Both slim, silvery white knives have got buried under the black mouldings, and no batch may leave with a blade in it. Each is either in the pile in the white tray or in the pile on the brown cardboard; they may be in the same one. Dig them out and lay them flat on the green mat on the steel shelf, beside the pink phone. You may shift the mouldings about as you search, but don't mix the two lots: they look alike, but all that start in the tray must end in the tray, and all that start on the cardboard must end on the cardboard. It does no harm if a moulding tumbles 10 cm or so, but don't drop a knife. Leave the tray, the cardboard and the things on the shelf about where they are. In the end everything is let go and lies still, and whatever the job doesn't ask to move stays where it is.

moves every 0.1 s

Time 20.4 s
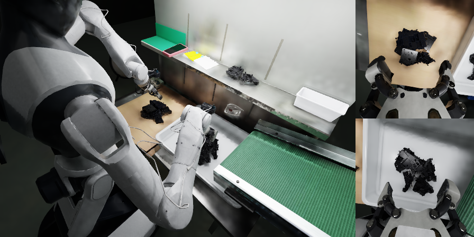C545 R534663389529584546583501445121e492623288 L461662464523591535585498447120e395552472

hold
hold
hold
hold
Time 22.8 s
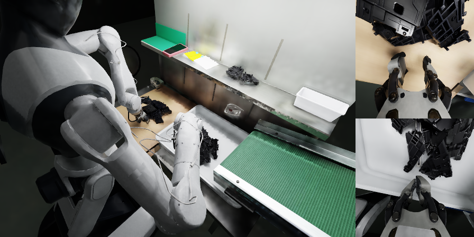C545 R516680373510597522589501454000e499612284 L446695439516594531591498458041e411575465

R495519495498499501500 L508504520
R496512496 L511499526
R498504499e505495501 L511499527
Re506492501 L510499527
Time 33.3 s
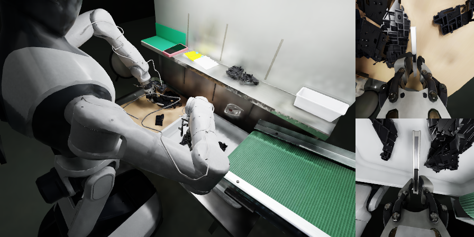C545 R518675373495600491590501456014e516597304 L460683476528595487461499408011e406554467

R497478519505501497490 L499457505499493499490e476468506
R493486519504500498490e506486510 L496463504498492499490e473474507
R496491512e507483508 L501476501499495498490
R497495514502500498490 L500476503499491498490
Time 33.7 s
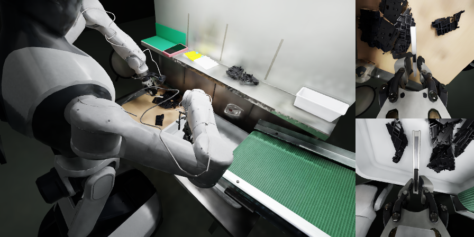C545 R516670380498600496589500455014e518593307 L458670477531594488470497405011e397544468

R494499521503501498490 L495470505497485498490
R494500518503500499490 L497474507499489498490
R494500518504500498490e503493512 L496475507499489498490
R493500523504501498490e504491516 L494469507497485498490e470483502
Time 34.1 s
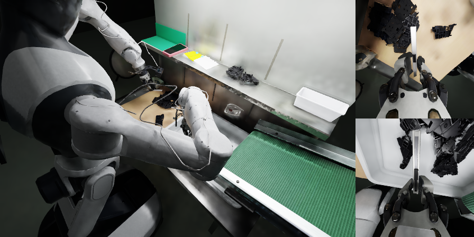C545 R514670386499600501589501454014e518592311 L457661479534593490486495401011e391538468

R494499517502500498490 L496475507499489499490e475488502
R494499518503500498490 L498474505499489498490
R492500522504500498490 L496469505497485498490
R493500517503500499490 L497475506498489498490
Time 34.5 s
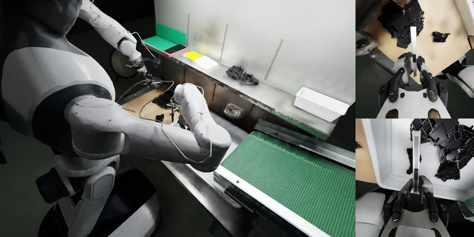C545 R510670395502600505589500454014e519591317 L455649483538592495508491401011e379531468

R494500517503501498490e501495513 L496475506499490498490
R493500523504501498490e501495517 L493470507498485498490
R494499517503500498490 L497476506499489498490e477493498
R494500517503500498490 L496476505499489498490e476495498
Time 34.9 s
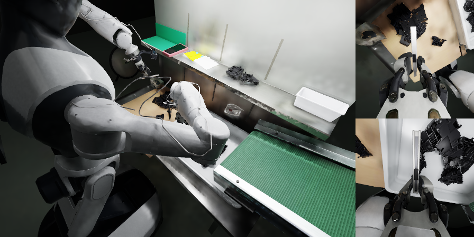C545 R508670403505599510588500452014e519591322 L452639485540592499525488404011e371527467

R492501522504500498490 L495469506497485498490
R493501518 L498474505498490498490
R493500518502501499490 L497475506499489498490
R492500523503501498490 L493470507498484498490
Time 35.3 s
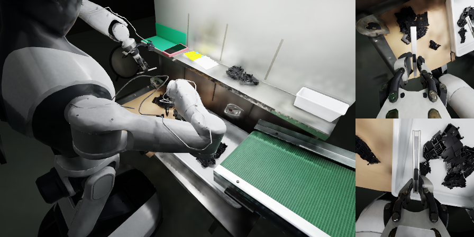C545 R505670410508599514587500452014e518592328 L450628488542591504543484411011e363524465

R493499518503500499490 L496475506499489498490
R493500517502500499490 L496475506499490498490e481499496
R492500523503501499490 L493471507497485499490e477499495
R492500518 L499475505498489498490
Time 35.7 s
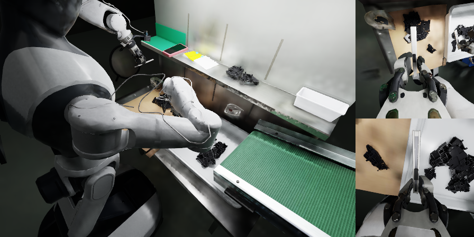C545 R502670418509598517587501451014e516594334 L448618491542590509558481421011e355523462

R493500518502500499490 L500474506499489498490
R492500524503501499490 L496469509498484498490
R493499518 L499477507499490498490
R494500517502500499490 L501479509499490498490
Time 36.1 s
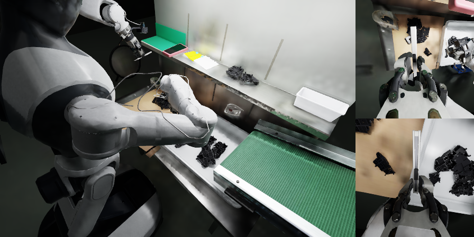C545 R499670425511597520587501451014e514595340 L447609494542590514571477433011e351521460

R492500523502501498490 L500474512497484498490
R488500529503500499490 L505469518498482497490e498500499
R488500529504500499490 L508472520498482497490e504500501
R489500528503501498490 L513478523497481497490
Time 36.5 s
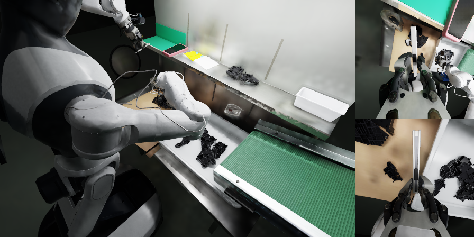C545 R495670436513596524587501450014e510597348 L449598501541589521585471456011e352521459

R489500528503501499490 L516482527498481498490
R490500526503500499490 L520490528498484499490
R491500522503500499490 L523496528498486499490
R492500519e488509512 L521500525498488499490
